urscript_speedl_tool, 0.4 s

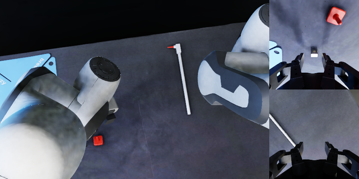R 249 866 363, 0 100 0, 88 0 -48, 49. L -189 961 259, -40 90 -20, 46 0 -89, 41. Camera 1000, 0 92 39, 100 0 0

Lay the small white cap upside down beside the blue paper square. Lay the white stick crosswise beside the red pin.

speedl(in_tool([0.000, 0.000, 0.000, 0.00, 0.00, 0.00]), a=5) # right
rq_move(107) # right
speedl(in_tool([-0.023, 0.001, 0.003, -0.01, 0.72, 0.00]), a=5) # left
rq_move(132) # left
